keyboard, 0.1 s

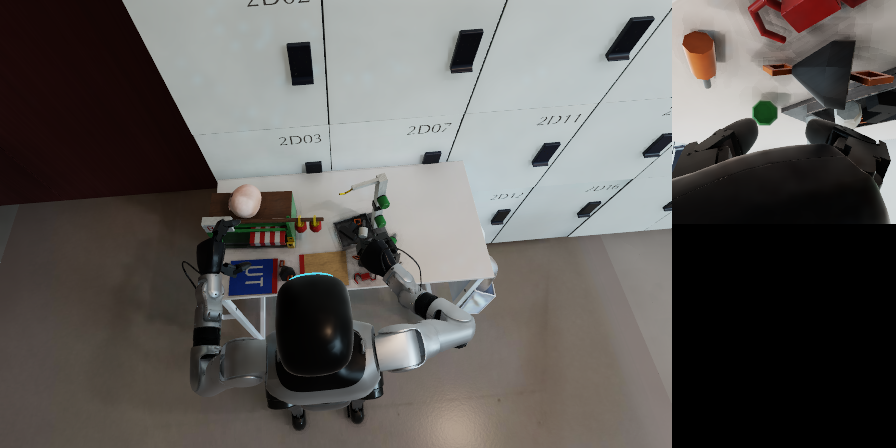R 102 1036 460, 28 68 67, -92 0 39, 40, tips -16 61 128, -17 108 126, -50 44 58. L -257 930 427, 72 48 51, -20 -55 81, 95, tips 19 29 122, 20 140 131, 46 41 54. Camera 1085, -2 89 46, 100 2 0

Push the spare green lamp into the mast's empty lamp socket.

R> d2 f2 w1 z7
